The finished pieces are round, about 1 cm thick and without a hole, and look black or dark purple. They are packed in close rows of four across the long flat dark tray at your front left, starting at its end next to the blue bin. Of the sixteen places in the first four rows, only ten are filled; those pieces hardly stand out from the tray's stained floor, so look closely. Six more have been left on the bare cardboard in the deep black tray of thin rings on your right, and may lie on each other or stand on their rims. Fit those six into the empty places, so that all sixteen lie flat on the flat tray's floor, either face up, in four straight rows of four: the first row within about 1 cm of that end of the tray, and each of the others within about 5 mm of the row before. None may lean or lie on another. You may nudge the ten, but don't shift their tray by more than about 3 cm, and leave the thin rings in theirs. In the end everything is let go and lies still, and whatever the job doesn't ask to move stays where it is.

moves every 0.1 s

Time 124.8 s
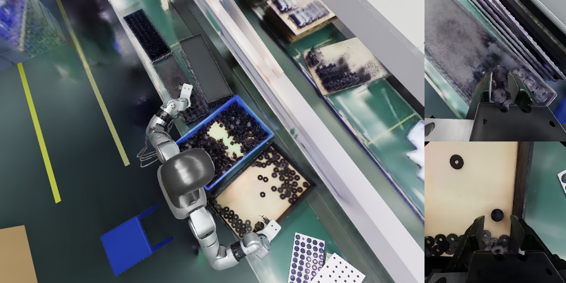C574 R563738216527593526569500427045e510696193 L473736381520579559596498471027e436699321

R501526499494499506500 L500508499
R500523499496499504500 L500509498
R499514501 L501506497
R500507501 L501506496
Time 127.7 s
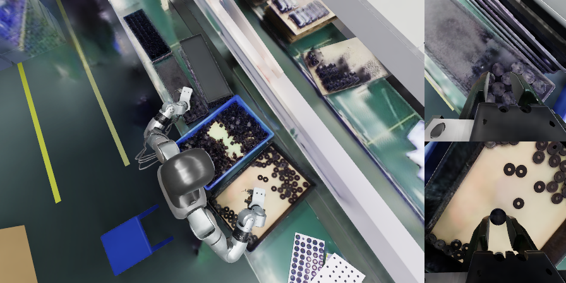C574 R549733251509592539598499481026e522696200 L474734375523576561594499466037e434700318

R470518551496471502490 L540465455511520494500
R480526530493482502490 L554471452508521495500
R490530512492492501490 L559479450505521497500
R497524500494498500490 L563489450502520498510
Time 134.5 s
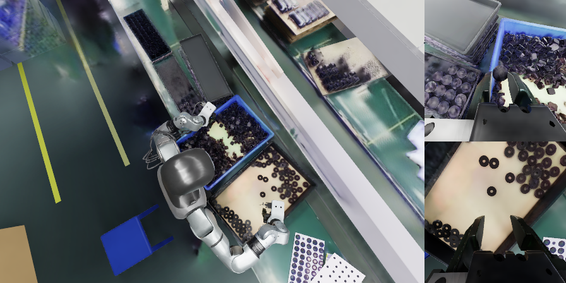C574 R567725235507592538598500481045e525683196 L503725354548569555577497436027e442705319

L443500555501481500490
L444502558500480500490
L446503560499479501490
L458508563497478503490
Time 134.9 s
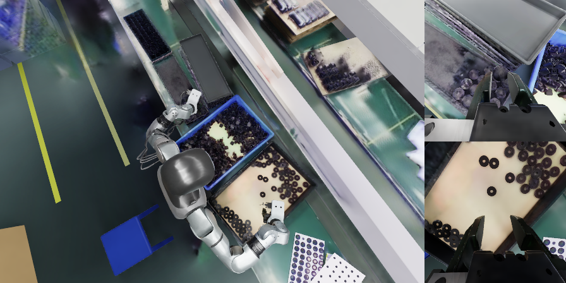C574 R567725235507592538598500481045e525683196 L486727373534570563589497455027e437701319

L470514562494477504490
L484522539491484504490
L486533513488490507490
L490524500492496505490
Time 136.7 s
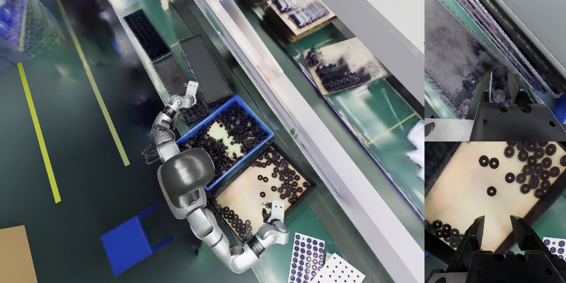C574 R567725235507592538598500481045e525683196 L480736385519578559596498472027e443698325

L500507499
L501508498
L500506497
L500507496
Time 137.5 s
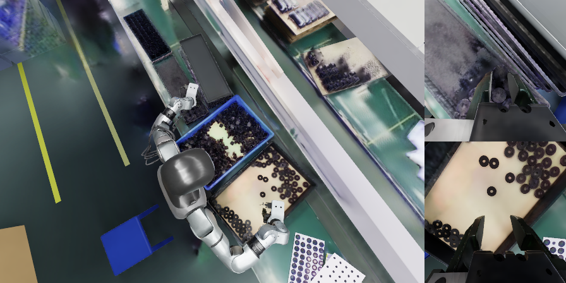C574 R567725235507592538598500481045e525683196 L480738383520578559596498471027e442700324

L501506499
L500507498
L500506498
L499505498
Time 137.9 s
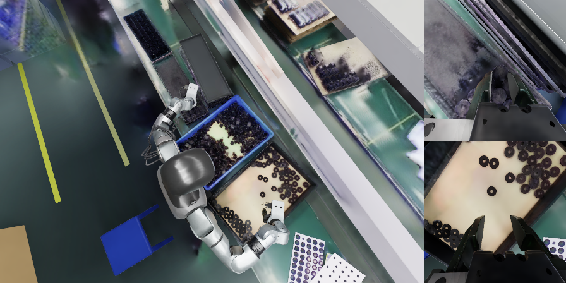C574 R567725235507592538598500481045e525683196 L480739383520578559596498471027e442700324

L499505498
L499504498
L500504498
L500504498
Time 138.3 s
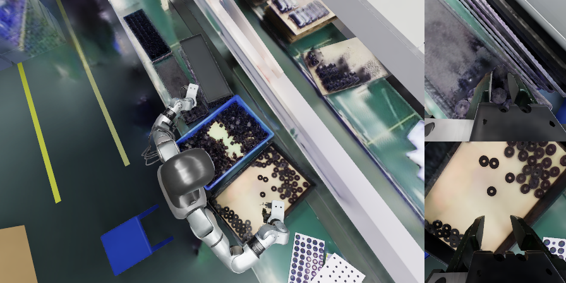C574 R567725235507592538598500481045e525683196 L480740383520578559596498471027e442700324

L499503499
hold
hold
hold
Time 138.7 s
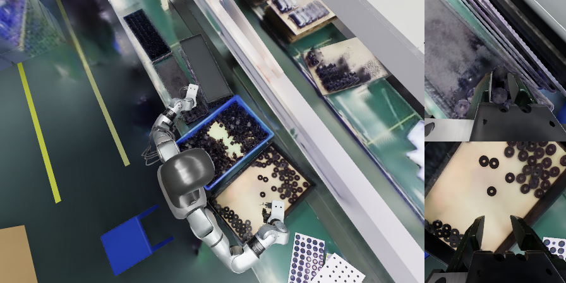C574 R567725235507592538598500481045e525683196 L480740383520578559596498471027e442700324

L500500500500500500514
L501500500500500500510
L501499500500500500507
L501498501
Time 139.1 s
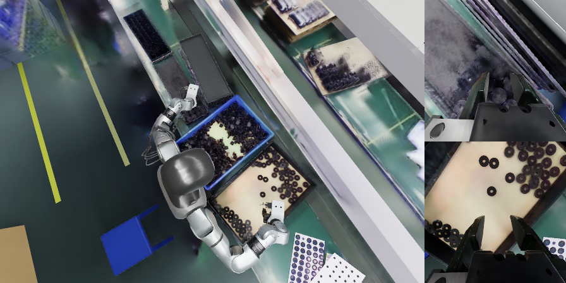C574 R567725235507592538598500481045e525683196 L480740383520578559596498471036e442700324

L501494502
L501490504
L499475501503501499500
L499464497505502498500
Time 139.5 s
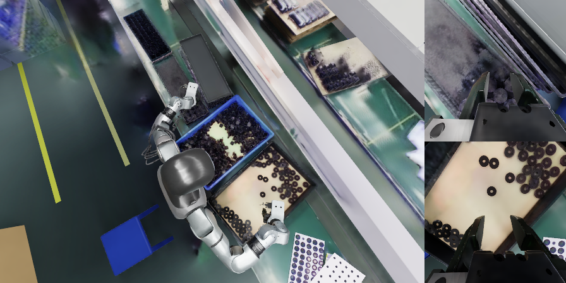C574 R567725235507592538598500481045e525683196 L479736384519578560596499471036e441699323

L493458477508508496500
L486457460510513495500
L482461449511516494540
L485461448511517493540
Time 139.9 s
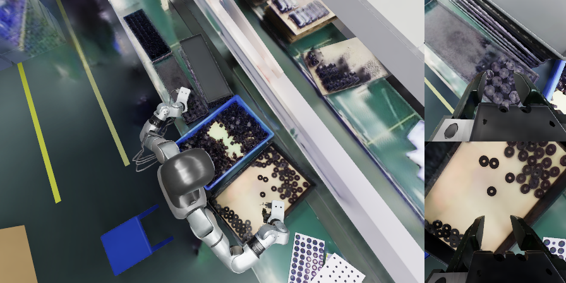C574 R567725235507592538598500481045e525683196 L471725370529571564592498460059e429698313

L490466459510514494533
L492476467507512496514
L498485483504507498500
L498493492502503500500
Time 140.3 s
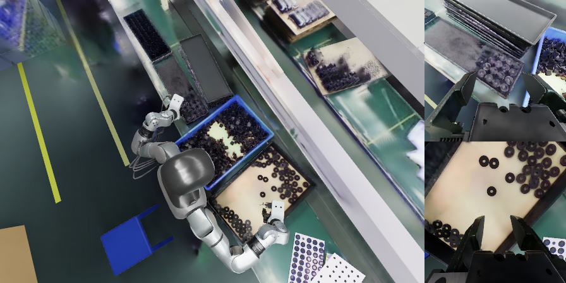C574 R567725235507592538598500481045e525683196 L469717360540564565586497450081e422698303

L500498498
L499500497
L499501498
L499501498
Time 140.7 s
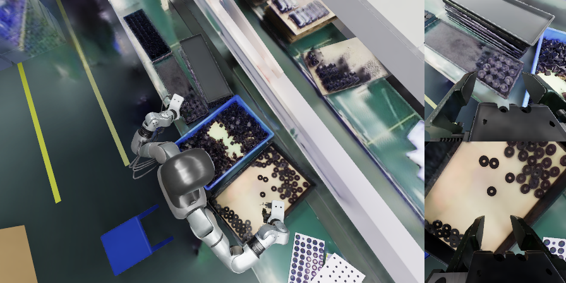C574 R567725235507592538598500481045e525683196 L469717360540564565586498449081e422697303

L499501498
hold
hold
hold
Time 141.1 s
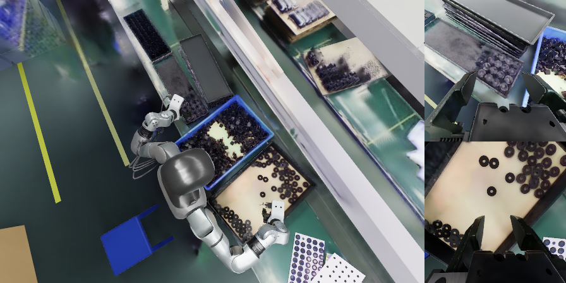C574 R567725235507592538598500481045e525683196 L469717360540565565586498449081e422697303

hold
hold
hold
hold
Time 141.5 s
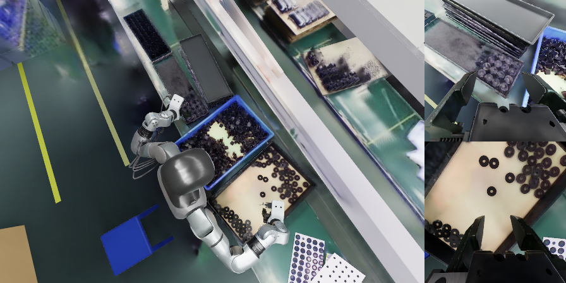C574 R567725235507592538598500481045e525683196 L469717360540565565586498449081e422697303

hold
hold
hold
hold
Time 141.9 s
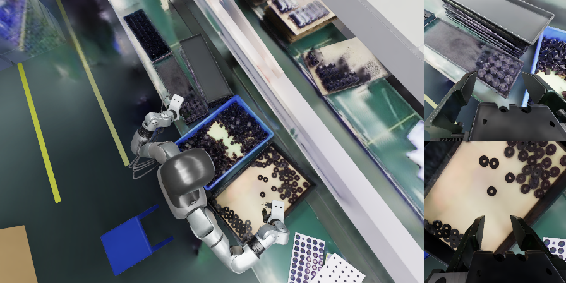C574 R567725235507592538598500481045e525683196 L469717360540565565586498449081e422697303

hold
hold
hold
hold
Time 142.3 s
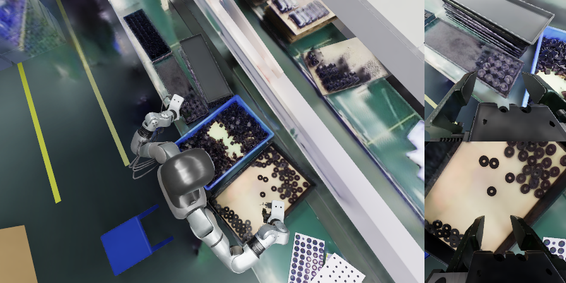C574 R567725235507592538598500481045e525683196 L469717360540565565586498449081e422697303

done
